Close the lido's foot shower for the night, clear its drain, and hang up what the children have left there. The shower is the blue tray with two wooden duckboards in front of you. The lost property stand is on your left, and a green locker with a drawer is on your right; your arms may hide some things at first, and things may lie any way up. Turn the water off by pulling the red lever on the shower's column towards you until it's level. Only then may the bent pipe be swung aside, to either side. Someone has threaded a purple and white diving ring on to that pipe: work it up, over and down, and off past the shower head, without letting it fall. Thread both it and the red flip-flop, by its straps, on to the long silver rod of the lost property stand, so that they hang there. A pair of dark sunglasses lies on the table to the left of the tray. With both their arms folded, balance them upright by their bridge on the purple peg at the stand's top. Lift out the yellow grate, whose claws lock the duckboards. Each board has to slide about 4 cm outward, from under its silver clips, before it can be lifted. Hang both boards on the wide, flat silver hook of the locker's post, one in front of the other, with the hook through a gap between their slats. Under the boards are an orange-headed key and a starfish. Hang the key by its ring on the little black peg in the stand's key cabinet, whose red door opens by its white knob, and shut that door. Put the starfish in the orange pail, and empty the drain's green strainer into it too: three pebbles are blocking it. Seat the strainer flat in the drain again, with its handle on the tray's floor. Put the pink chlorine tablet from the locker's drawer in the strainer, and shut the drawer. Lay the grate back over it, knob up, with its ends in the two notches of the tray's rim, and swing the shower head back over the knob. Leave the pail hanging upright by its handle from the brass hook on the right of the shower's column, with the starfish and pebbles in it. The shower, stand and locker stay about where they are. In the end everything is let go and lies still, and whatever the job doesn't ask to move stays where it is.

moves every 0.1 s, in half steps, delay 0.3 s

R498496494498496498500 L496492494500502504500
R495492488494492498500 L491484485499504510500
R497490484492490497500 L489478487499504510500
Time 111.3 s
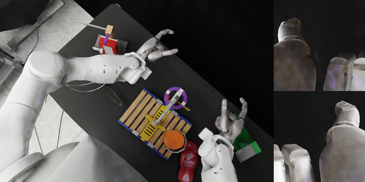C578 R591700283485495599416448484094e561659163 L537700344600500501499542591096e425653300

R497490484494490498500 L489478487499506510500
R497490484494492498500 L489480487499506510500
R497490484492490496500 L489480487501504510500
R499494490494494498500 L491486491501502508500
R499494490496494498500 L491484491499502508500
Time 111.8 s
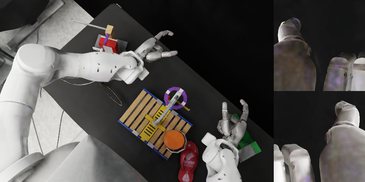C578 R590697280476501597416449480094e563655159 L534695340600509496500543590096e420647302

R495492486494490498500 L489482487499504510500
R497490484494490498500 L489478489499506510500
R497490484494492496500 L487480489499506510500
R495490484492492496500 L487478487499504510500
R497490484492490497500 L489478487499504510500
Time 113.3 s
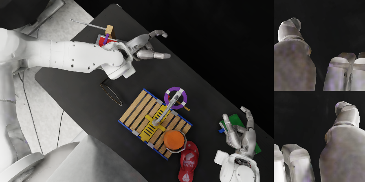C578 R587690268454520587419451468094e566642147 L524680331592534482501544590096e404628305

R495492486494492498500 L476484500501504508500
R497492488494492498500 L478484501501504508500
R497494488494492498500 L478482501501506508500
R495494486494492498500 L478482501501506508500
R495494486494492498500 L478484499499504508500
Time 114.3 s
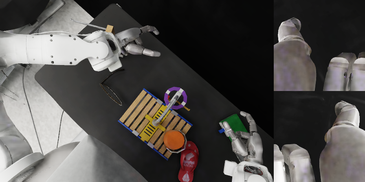C578 R585687262444530577421451462094e566637142 L514672330585546475504543590096e393622301

R495496488494492498500 L474490502500506506500
R495494488494492498500 L474490502499506508500
R495494486494492498500 L474490502501504508500
R497496490496494498500 L482492501502504506500
R497498490496494498500 L482496503502504506500e488488493
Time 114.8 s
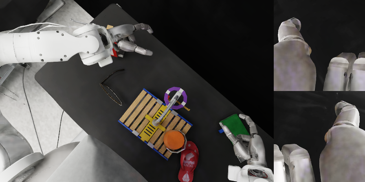C578 R583685259439535571423451459094e565635140 L507670330580552470506543590096e387621299

R495498488494492498500 L476498504502506506500e485490491
R495498488494492498500 L474494502502506506500
R493498488494492498500 L472498502502506506500
R493498488494492498500 L472498504502506506500
R495498488494492498500 L472498504501506508500
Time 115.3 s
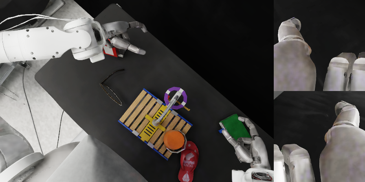C578 R582684256435540565425450456094e565634138 L500668331575557467508542590096e383620296

R493498486494492498500 L472498504501506508500
R495498490496494498500 L482498503
R497498492496494498500 L482500503500504504500
R495500490496494498500 L476504502501506508500
R495500488494494498500 L474504504501504508500
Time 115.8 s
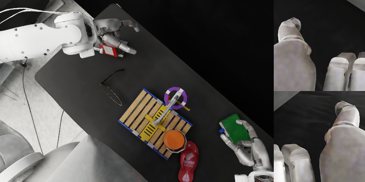C578 R580684253432544558427450453094e565632137 L494668331570562464510541591096e378621293

R493500488494492498500 L474504504502506506500
R493498488494492498500 L472504504502506506500
R493500488494492498500 L472504504502506506500
R493500488494492498500 L474504504501506508500
R495500490496492498500 L478502503500504506500
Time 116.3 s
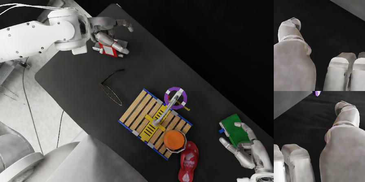C578 R579683249429548551430449451094e565631136 L487669332563567461513541590096e375622291

R495500490496492498500 L478502505502504506500
R493500490494492498500 L474504506502506506500
R493502488494494498500 L474504504502506506500
R493502488494494498500 L474502504502506506500
R493502488494492498500 L474502504502506506500
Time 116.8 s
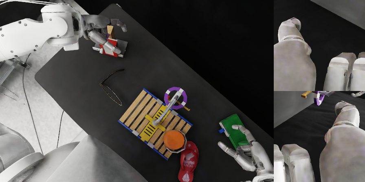C578 R577683247427552543432448448094e564631135 L480670333556571458515541590096e372623289

R493500490494492498500 L474504504502504506500
R493502488494492498500 L474504504502504506500
R493502490496492498500 L476502504502504506500
R493502490496492498500 L476500504502506506500
R491502489494492498500 L474500506502506506500
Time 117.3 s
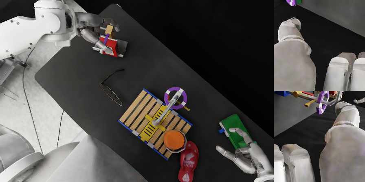C578 R575684243425556535435447446094e564630135 L473671334549575457517540590096e370625287

R491502489494492498500 L474500506502504506500
R493504488494492498500 L474500506502504506500
R493504488494492498500 L474502506502504506500
R491504487494494498500 L474502504502506506500
R491504487496494498500 L474500504502506506500
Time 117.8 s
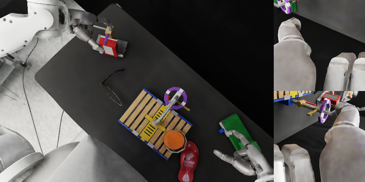C578 R573684240424559527438445444094e564629135 L466671336543579456519540590096e368626285

R493502490496492498500 L478500505502504506500
R493502490494492498500 L478500507502504506500
R493504490494492498500 L474498506502504506500
R491504489494492498500 L474498506502504504500
R491504489496492498500 L474498506502504504500
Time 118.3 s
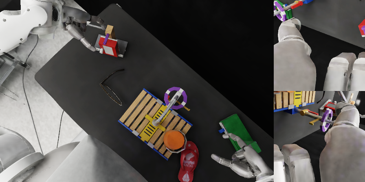C578 R571685237424562519440444443094e564629135 L459671337535582455520540589096e367627283

R491504487494492498500 L474498506502504506500
R491504487494492498500 L474498506502504506500
R491504489494492498500 L474500504502504506500
R491504489496494498500 L478500505502504506500
R493504490496494498500 L478498507502504506500
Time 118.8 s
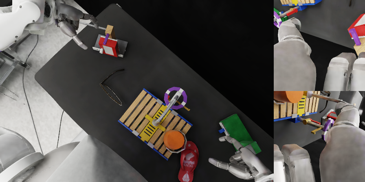C578 R569686234424564510443443441094e564629135 L452671339529585456522539589096e365628282

R493504490494492498500 L476496506502504506500
R491504489494492498500 L474498506502504506500
R491504487494492498500 L474498506502504506500
R493504488494492498500 L474496506502504506500
R493504490494492498500 L474498506502504504500
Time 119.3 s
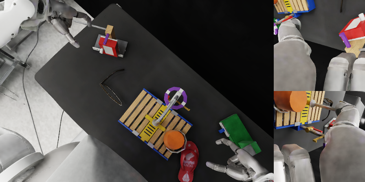C578 R566687231425566502446441440094e564628135 L445670340522587456523539589096e364629281

R491504489494492498500 L474498506502504504500
R491504489496494498500 L476498504502504506500e496490496
R493504490496494498500 L478498505502504506500e496488496
R493504488494492498500 L474504504501504508500
R491504487494492498500 L474498506502504506500
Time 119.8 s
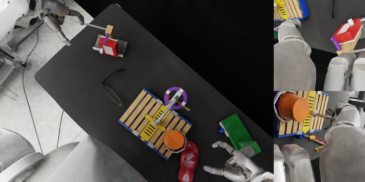C578 R564688228427568494449439439094e564628135 L438669342516589458524538589096e363628280

R491504489494492498500 L472500504500504506500
R491504489494492498500 L472504504499504508500
R491504489494492498500 L472504504501504508500
R493504488494492498500e502486504 L474504504502504506500
R493504490496492498500e502484504 L476500504502504506500
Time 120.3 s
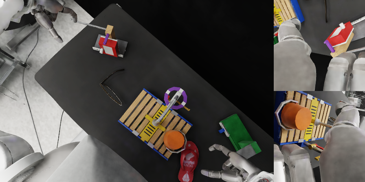C578 R562689225429569485452437439094e564628135 L431668344509591459526538589096e362624279

R496498498 L478500503500504506500
L478504503500502506500
L480502503502502504500
L484500503502502504500
L486498505
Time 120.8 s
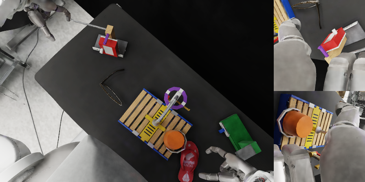C578 R560689223431569480454436439094e565626136 L425668345503592460526538589096e362620278

L486500503500502502500
L488500501500504504500
Re502486504 L490500501
Re502484504 L490502501
R502496502 L490500503500502502500
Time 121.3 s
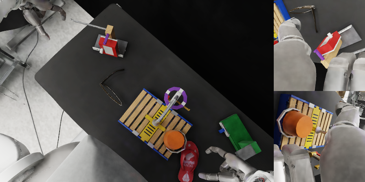C578 R560689223431569480454436439094e565626136 L421667346499592462528537589096e361619277

L492500501
L494500500e500482498
L492500501502500502500e500478498
L490504499
L492500501500502502500
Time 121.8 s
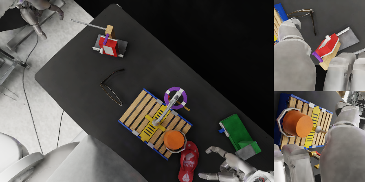C578 R560689223431569480454436439094e565624136 L419667347498592462528537588096e361618277

L494500502
L494500502
Re502486504 L492500501500500502500
Re502484506 L492500501502502504500e502480498
L492500501e502476498
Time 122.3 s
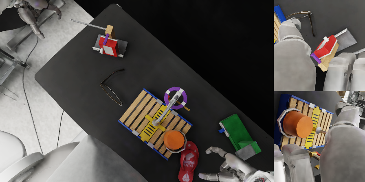C578 R561689223431569480454436439094e565624136 L416667347496592462528538588096e361615276

L494504498
hold
hold
hold
hold
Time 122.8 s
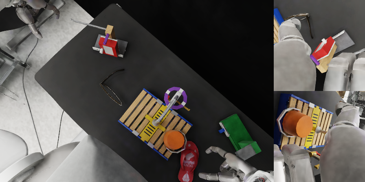C578 R561689223431569480454436439094e565622137 L415667348493593463528537588096e361613276

hold
hold
L512504505500502498500
L522510507502504494500
L526512508502504494500
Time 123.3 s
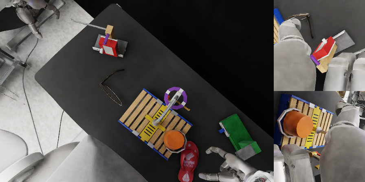C578 R561689223431569480454436439094e565622137 L415667348494593463528537588096e362613276

L524510508502504494500
L526510508502506494500
L526510508500506494500
L526510508502504494500e511498513
L526510508502504494500e509496511
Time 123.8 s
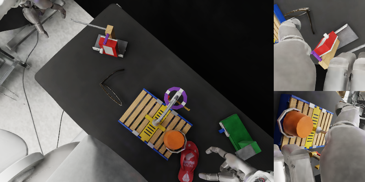C578 R561689223431569480454436439094e565622137 L421670350497594465534534588096e363614278

L512510503
L514508503500504498500
L522508507502504496500
L526510508502504494500
L523510510502504494500
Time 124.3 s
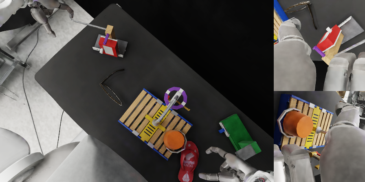C578 R561689223431569480454436439094e565622137 L426672352500594466538531587096e365616281

L524510508502506494500
L526510508502506494500
L526510508502504494500
L526512508502504494500
L514508505
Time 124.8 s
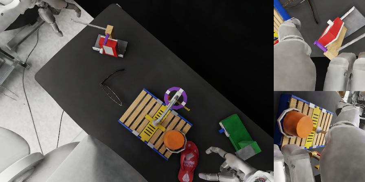C578 R561689223431569480454436439094e565622137 L433674354504595469543527586096e367619284

L516506503500504498500
L522508507502506496500
L526510508502506494500
L526510508502504494500
L526510508502504494500
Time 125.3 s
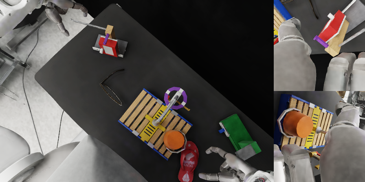C578 R561689223431569480454436439094e565622137 L438677356506595470548524585096e370622286

L526510508502504494500
L526510508502506494500
L526510508502506494500
L516504503
L516504503500502496500
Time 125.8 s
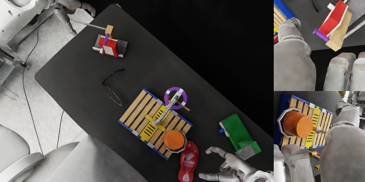C578 R561689223431569480454436439094e565622137 L445680358510595472552519583096e372626289

L522508507502504494500
L526510508502506494500
L526510508502506496500
L526510508502506494500
L526510508502504494500
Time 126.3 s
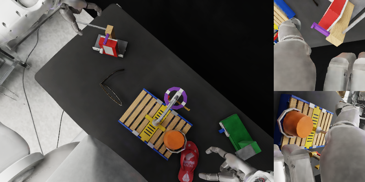C578 R561689223431569480454436439094e565622137 L450682360514595473556515581096e376630291

L526510506502504494500
L526510506502506494500
L526510508502506494500
L528510506502504494500
L526510506500504494500
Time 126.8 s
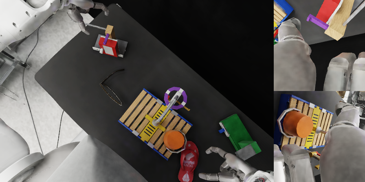C578 R561689223431569480454436439094e565622137 L457684362518595474560510579096e380634294

L526510506502506494500
L528508504502506494500
L526508506502504494500
L526510506502506494500
L522510503502506496500
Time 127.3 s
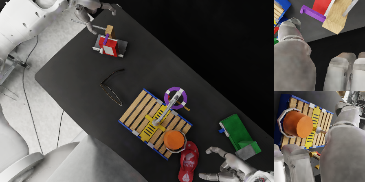C578 R561689223431569480454436439094e565622137 L464687363522594475564505577096e385638296

L524508504502504496494
L526508504502504494494
L528508502502506494500
L526508504502506494500
L528508504502506494500
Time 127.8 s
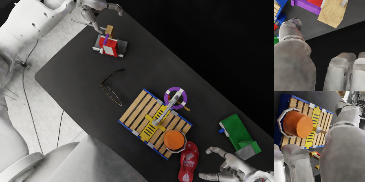C578 R561689223431569480454436439094e565622137 L470689365526594477567500574091e389641298

L528510502502506494500e519498509
L528508502502506494500e519496509
L516500503
L516504499502504496495
L524506498502504494495
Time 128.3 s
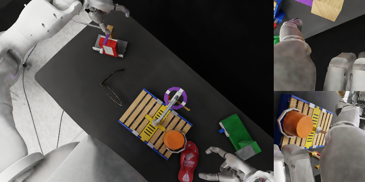C578 R561689223431569480454436439094e565622137 L477691366530593477571494570091e395643299

L528508496502506494500
L526508498503506492500
L528506496503506492500
L528506496502506494500
L520506497e514494507
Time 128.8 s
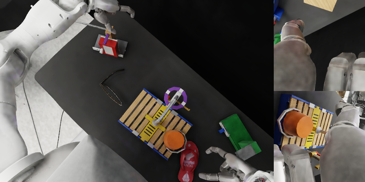C578 R561689223431569480454436439094e565622137 L483693366534592478573489567086e398644300

L517502489502504496487e502490504
L519496485504504494487
L519498483502504494500
L519498481502504494500
L519498481502504494500
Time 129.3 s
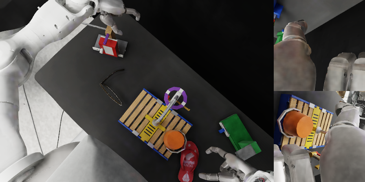C578 R561689223431569480454436439094e565622137 L489694363537590479575484564072e401644301

L519500481502504494500
L515500485502504496500
L513498483502504498490
L515498479502504496490e494488502
L513498479500504496500e494488502
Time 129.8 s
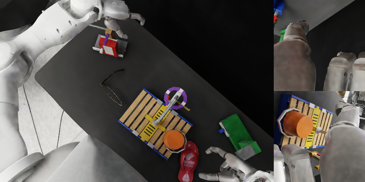C578 R561689223431569480454436439094e565622137 L494693359541589479577478560072e400645300

L513496479502504496500
L515498477502504496500
L513498479500504496500
L513498479500504496500
L513498477502504496500
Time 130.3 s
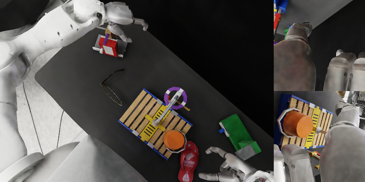C578 R561689223431569480454436439094e565622137 L498693352543588479578475557063e399644300

L513500477502504496500
L513502479500504496500
L515502479500504496500
L515502477502504496500
L515502477502504496500e502492502
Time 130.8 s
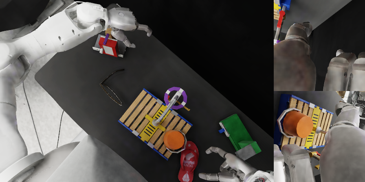C578 R561689223431569480454436439094e565622137 L502693346546586478579471553063e398644300

L515502477500506498500e504492504
L515498479500506496500
L515500477502506496500
L515504477500504498500
L515506477500504498500
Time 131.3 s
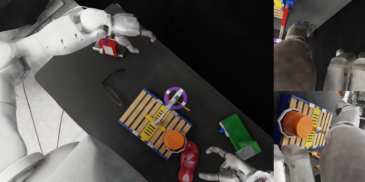C578 R561689223431569480454436439094e565622137 L506693340548585477581468550063e398644300

L514506475500504496500
L514506475500504496500
L513508477500506498500
L513508477500506498500
L514506475500504498500
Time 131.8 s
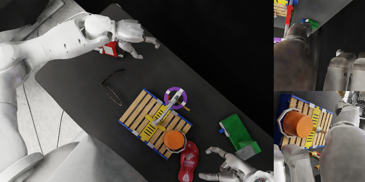C578 R561689223431569480454436439094e565622137 L510694334550583475581465546063e399645300

L511506479500504498500
L509508481
L508512476500504498500e504494502
L508514474e504494502
L509508479500504498500
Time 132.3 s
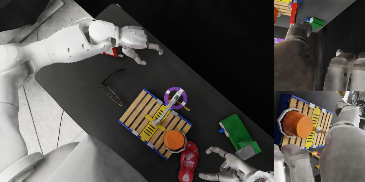C578 R561689223431569480454436439094e565622137 L513696328551582473582463543063e400647300

L508512476
L506512474498504498500
L506512476498504498500
L505510482
L503512482500504500500
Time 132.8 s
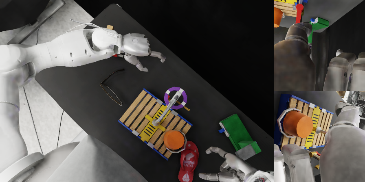C578 R561689223431569480454436439094e565622137 L515699321551581471583462541063e401647300

L501516478
L502518476498502502500
L499518478
L499518478498504500500
L501518478
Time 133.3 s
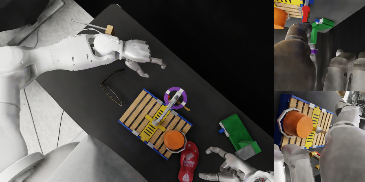C578 R561689223431569480454436439094e565622137 L516702316551581469584462539063e401648299

L502516476498502500500
L499516478
L499516482498502502500
L499514484e506496504
L499512484e506494504
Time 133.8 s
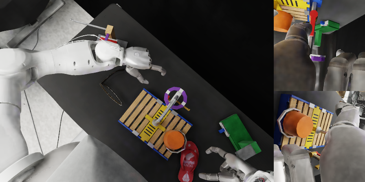C578 R561689223431569480454436439094e565622137 L516707310550580467585463538063e402650299

L501508488498502500500
L501510488
L501510488
L499510490
L499508490
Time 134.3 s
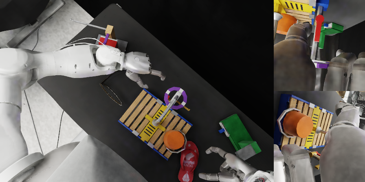C578 R561689223431569480454436439094e565622137 L516710306549580464586464537063e402650299

L499508490498502502500
L501506492
L501506492
L499506492
L498506494
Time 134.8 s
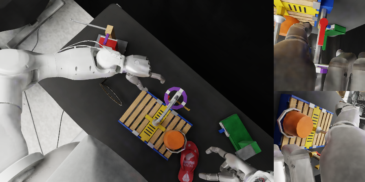C578 R561689223431569480454436439094e565622137 L516712304548580463586465537063e402651299

L500506494
L500506494
L500506494
L500506494500502500500
L499504492
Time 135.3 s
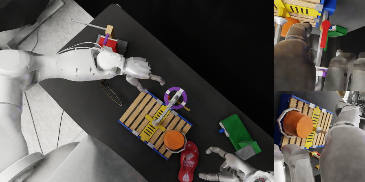C578 R561689223431569480454436439094e565622137 L516713302548580463586465537063e403651299

L499504492
L500506494498502500500
L500504496
hold
hold
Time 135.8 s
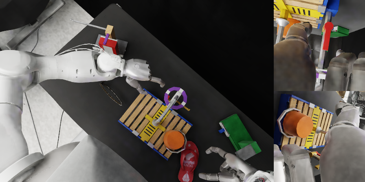C578 R561689223431569480454436439094e565622137 L515715301548579462586465536063e403652298

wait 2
L508506493
L517508485
L521510483
L517508487
L517508487
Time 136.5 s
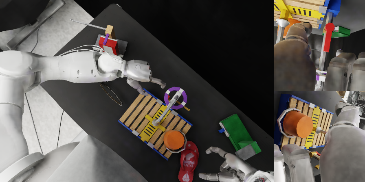C578 R561689223431569480454436439094e565622137 L517716299548579461587465536062e404653298

L519508487
L521508483
L517508487
L505504484
L497500480
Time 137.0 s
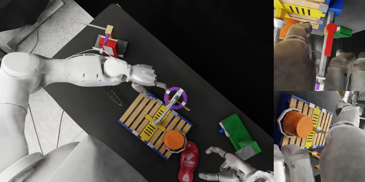C578 R561689223431569480454436439094e565622137 L522718295548579462586465536062e408655298

L489498479
L483498481
L487500487
L487502487
L483506481
